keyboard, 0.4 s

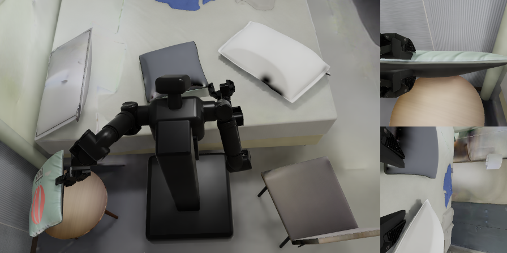R 65 1738 1200, -16 24 96, 98 -2 17, 82. L -810 1742 565, -76 64 -16, 63 77 8, 19. Camera 1953, -6 89 45, 100 6 0

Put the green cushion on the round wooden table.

L> d13 f42 s5 j2 x19
